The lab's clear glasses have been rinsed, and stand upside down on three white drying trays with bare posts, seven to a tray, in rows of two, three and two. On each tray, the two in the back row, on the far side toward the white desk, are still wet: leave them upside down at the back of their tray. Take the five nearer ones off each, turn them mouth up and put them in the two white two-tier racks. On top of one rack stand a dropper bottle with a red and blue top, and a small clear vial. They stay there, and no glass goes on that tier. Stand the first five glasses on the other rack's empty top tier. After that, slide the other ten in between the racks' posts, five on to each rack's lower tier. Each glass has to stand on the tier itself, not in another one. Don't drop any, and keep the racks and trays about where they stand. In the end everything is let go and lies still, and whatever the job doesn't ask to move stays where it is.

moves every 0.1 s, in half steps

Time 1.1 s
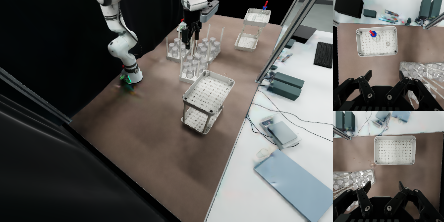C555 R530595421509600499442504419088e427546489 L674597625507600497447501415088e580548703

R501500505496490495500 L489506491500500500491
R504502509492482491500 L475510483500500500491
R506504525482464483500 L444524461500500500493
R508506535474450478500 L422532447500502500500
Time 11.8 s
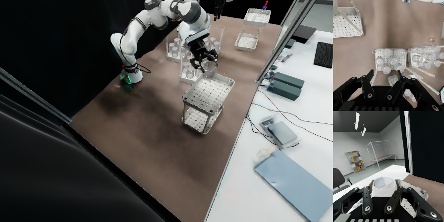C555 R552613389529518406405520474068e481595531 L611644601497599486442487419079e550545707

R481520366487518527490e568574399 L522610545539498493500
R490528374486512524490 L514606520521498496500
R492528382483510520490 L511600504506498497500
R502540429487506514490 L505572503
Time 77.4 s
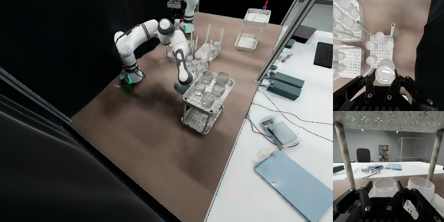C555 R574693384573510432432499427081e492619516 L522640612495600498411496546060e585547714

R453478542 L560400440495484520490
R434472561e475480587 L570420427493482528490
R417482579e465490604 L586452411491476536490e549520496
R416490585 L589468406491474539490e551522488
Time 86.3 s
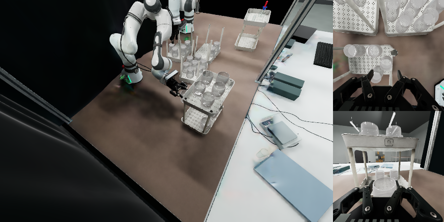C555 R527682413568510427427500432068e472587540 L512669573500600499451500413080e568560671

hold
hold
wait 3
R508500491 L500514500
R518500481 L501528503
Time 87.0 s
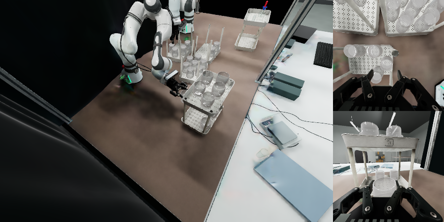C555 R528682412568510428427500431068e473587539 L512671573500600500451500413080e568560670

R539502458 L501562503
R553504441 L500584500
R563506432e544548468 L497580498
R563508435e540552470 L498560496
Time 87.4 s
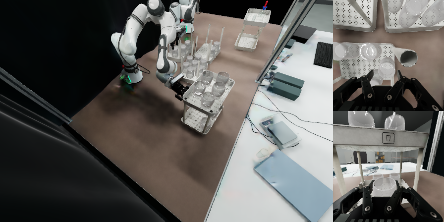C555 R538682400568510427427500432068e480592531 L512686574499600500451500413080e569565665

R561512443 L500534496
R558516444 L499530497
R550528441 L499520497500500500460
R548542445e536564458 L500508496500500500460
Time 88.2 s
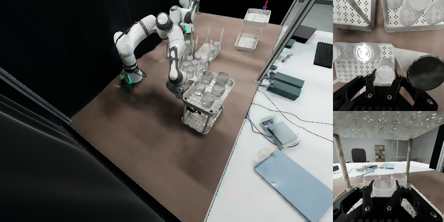C555 R556693382568510428427500431068e491611518 L512689573500600500451500413060e569566663

R500520496 L500432500500500500460
R501512505e501524514 L502400501
R502504504500500500514e500522516 L503372502
R499504502500502500513 L500366504
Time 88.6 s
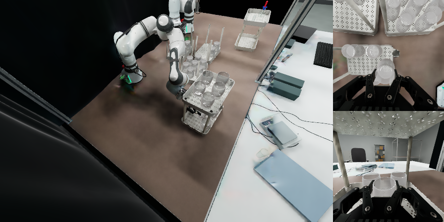C555 R556694382568510428427499431071e491613518 L512669573500600499451499413060e568559671

R492498509500502500513 L503364502
R483490518502502501508 L510362499499500502490
R460480544 L527368486494500506490e480468558
R444474565 L541376478489500507490
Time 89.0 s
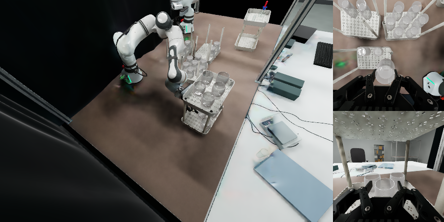C555 R551691386567511427426499432081e489610524 L515641571498600495451495413060e564552682

R429480582e461490598 L568398463481500512490
R425488586e456502604 L580416454477502516490
R432488585501498498500 L601446441468502523490
R441482581 L606464437464502523490
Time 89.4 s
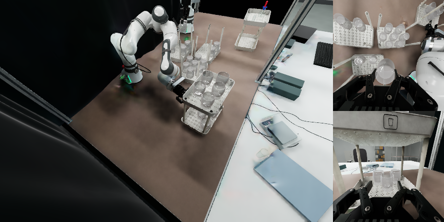C555 R537688403568511428427500431081e480606541 L534625560485596476453472417060e563548693

R473466570508498493500 L610484434461502523490
R501456566512498491500 L607490432461502523490
R538440571520496486500e445430531 L609490429460502525490
R553430575525494485500e439422522 L609488429460502525490
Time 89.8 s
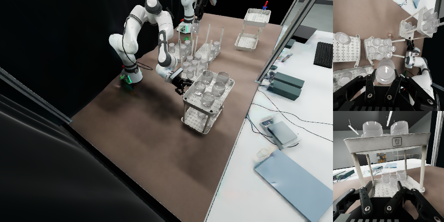C555 R540678418571513431430514430081e469593548 L558622546471582451459442429060e568548694

R567424583530492485500 L607486428457504526490
R564424581531494483500 L610484427457504526490
R566422578533498480500 L607484428456504528490
R568424581533498480500 L606480425457504526490
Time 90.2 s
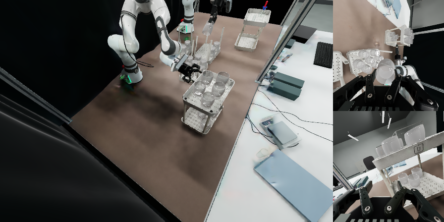C555 R554661434576517437436540434081e456575546 L582621532457557430471418451060e585555687

R571424585535496479500 L609480425457502526490
R567424583537498476500 L607478424457502526490
R567426580539500472500 L607478424457504526490e599594453
R569428584540500470500e461452459 L611478426460504525490e583606449
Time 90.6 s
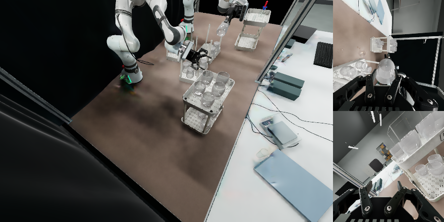C555 R569645452580518443448568448081e446563540 L606618517449526418487404477060e607572679

R574430587542498467507e470458457 L601476429464502523490
R573430582547498463507 L595478433466502519490
R573432584546498457506 L557484438476502514490
R575438594544498452500 L531486439483502509490
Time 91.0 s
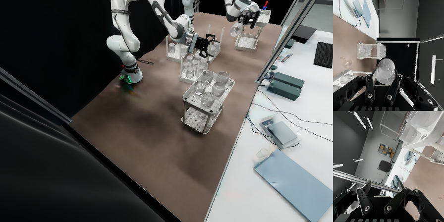C555 R585630469586511450474593476088e442556532 L622617505446503416499400498060e616592669

R573444598538498455500 L496488447494500503490
R572446595529496462500 L489488459
R563450583521496475500e515520525 L494496483
R553458575517494487500e514520527 L502494497
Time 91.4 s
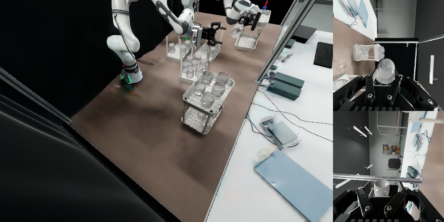C555 R598618486588500453498600495088e444558533 L621616498446501416499400499060e613597663

R537474552512496495500 L503496502
R525482533508496498500 L502496501
R509500512 L497496501
R503504511 L498496499
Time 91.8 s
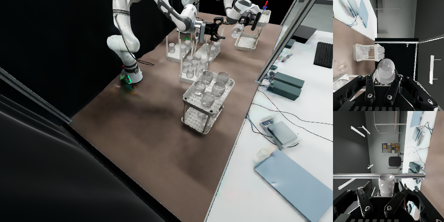C555 R602614491589500455500600500088e445559535 L621615498446501416500400499060e613598663

R499506509
R500506507
R500506507
R500504507
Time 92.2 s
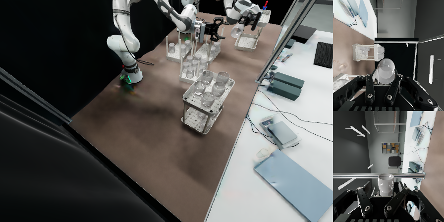C555 R602614492589500455500600500088e445559535 L621615498446501416500400499060e613598663

R501502505
R501502503
hold
hold
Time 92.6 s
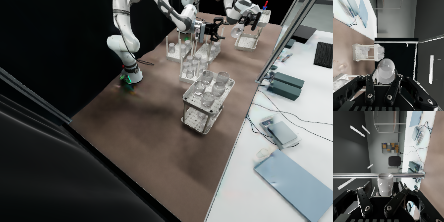C555 R602615492589500455500600500088e445560535 L621615498446501416500400499060e613598662

hold
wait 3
R513500494
R528498488
R555498474
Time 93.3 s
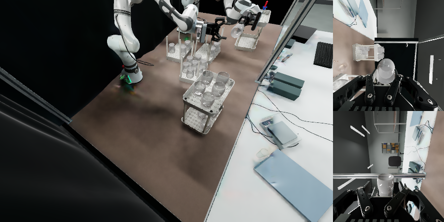C555 R606614491589500455500600500088e448562536 L621615498446501416500400499060e613598662

R572498468
R564500473
R546500485
R517498498500498500460
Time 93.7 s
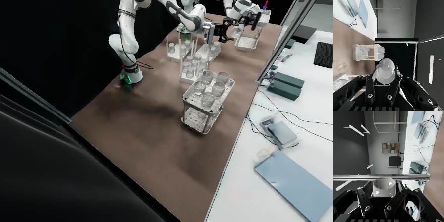C555 R617614486589500455500600500087e458567535 L621615498446501416500400499060e613598662

R505498499500500500460
R501500498498500499460e501506505
R502498501498500499460
R500498500500500500460
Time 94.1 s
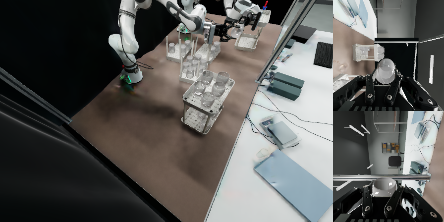C555 R617615486589500455500600500068e458568536 L621615498446501416500400500060e613598662

R500498500500500500460
R500498500500500500460 L499498502499500502519
L501500503500500500519
R487498499 L507500516500500500519
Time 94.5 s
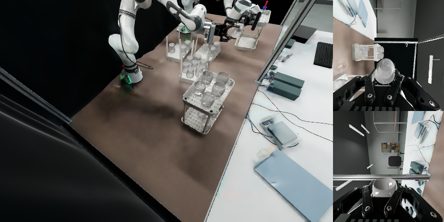C555 R617615486589501455499600500068e458568536 L621615498446500416500400500071e614597663

R470498499 L514504527501500498513
R440508484491508508490 L508508553500502496500
R422518471482514515490 L496510570500504493500
R412536444470526527490 L457516581501506487500
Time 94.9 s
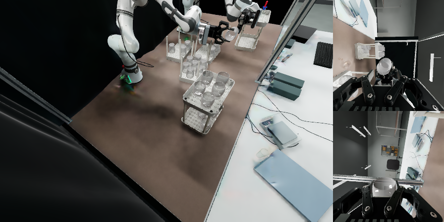C555 R605618481586504449490599490068e452566539 L621616509444502417497400500079e617590672

R413546431459532534490e476534569 L427518582502506480500
R408556419458530540490e485544570 L396524583503510474500
R406558422459522543490 L391524587504512470500
R399560423465510552490 L392524590504518465500
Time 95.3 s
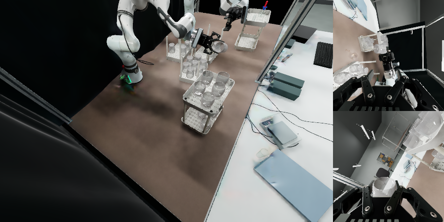C555 R586631465573510432457583465068e448571549 L601619526438514423477403500079e613573685

R397556419469502554490 L395526589503520463500
R399560432474488557490 L388526585505524459500
R399566439477482559490 L388526585507528456500
R403574441479478552490 L389528583512534451500
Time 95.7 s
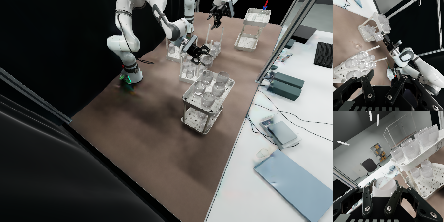C555 R565645451571527434432550447068e445567546 L576624543432537437449414504079e599558693

R409574438476478546490 L391528580516538449500
R415586439470480531490 L391532575520538447500
R422588436465484521490 L392534574522536443500e377460512
R428592433462488510490 L392538574521536440500e379470513
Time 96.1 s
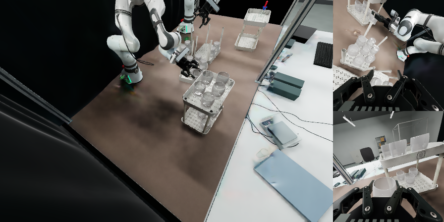C555 R547662437572528437431519430068e449565540 L552630559439570463422439514079e576549696

R428596428463492504490 L394540575521536440500
R445584436466494499490 L399544573519536444500
R453576442470496496490 L402546573515536446500
R473548463480498495490 L402546573511538449500
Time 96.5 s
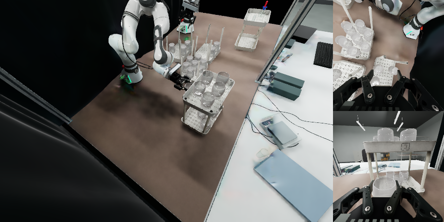C555 R535679424575514435434501425068e465582545 L529639574466593486410472533079e560546698

R482530476489500496490 L401548574510538450500
R494506490 L408546571509538457500
R499498497 L415544566508538463500
L437554549506530474500
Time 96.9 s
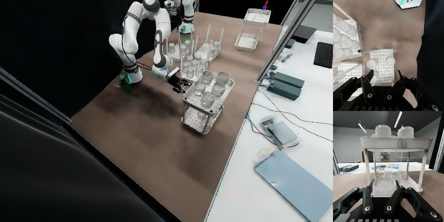C555 R533681422575511434434500425068e469588546 L509648590493600498418496557079e558547696

Re497508510 L453562533504522481500
Re498510511 L480584514501512491500
L492596502500506496500
L499578497
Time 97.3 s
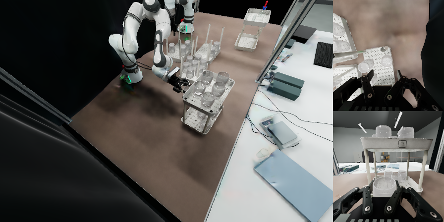C555 R534681423575510434434500425068e468589547 L504665594500600500423500564079e566551686

L500552496
L504514493
L501504498
hold
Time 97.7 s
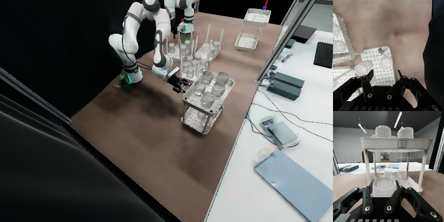C555 R533681422575510434434500425068e468589547 L504669593500600500423500564079e567553682

L504502498
hold
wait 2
R512500488 L501516498
R524500479 L501530498
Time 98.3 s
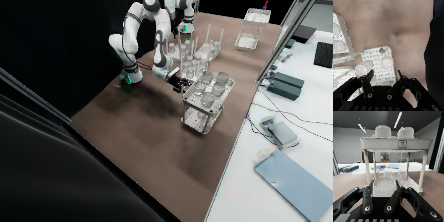C555 R535681421575510434434500425068e470590546 L504670593500600500423500564079e568554680

R548502454 L499562497
R563502440 L500584496
R574502432e549544459 L499580495
R572504436e544548463 L498560496
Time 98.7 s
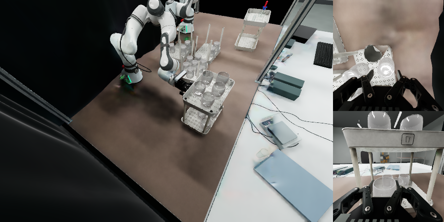C555 R547681409574510434434500425068e478595538 L504686593499600500423499564079e570559672

R562510453 L500536496
R549512459 L498530499
R527524474 L498520499500498500460
R513538486e517542491 L501506498500498500460
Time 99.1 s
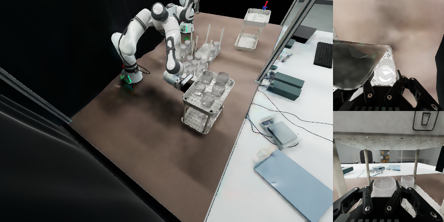C555 R556684402574510434434500425068e483602533 L504691593500600500423500564071e570561669

R501550503e512552507 L501498498498500499460
R501548505 L500498500500500500460
R501538503 L500486500500500500460
R502528497 L500472500500500500460
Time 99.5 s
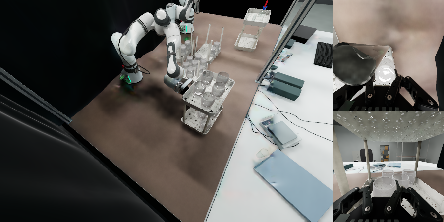C555 R556693403575511434434500425068e485611534 L504689592500600500423500563061e570560670

R500514496 L500430500500500500460
R503506499e500518507 L501400503
R500498500500500500514e497516512 L503370502
R501500503500500500513 L502362504
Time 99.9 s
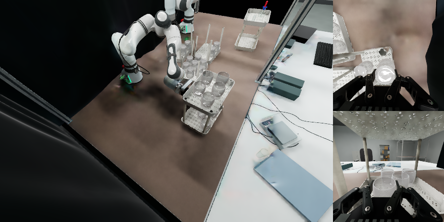C555 R556695402575511434434500425071e486613534 L504669592500600499422501563061e566553682

R488496512500500500513 L503360502
R478490517500500500508 L510360499501500503490
R453480542 L527368486501494510490
R437472560 L542374476501490514490
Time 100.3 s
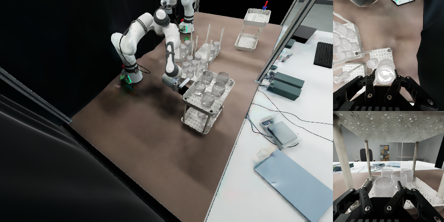C555 R550692407574511434434499425081e482610539 L508641589496600498420498560061e556547697

R434462573504498498500e442470580 L565396457498486524490
R446458573506500497500e437466577 L578414446496480530490
R484448567516500493500 L597448434496474539490
R511440564525502489500 L602466428496474542490
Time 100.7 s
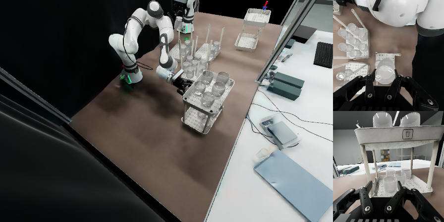C555 R543683422575512435434509425081e470600551 L526626577474596493413481546061e555546701

R542420564534502485500 L604480422493472544490
R553414568541502485500 L600484419492468546490
R563410578542500483500 L599486421491466548490
R563412578541500482500 L602488420492468549490
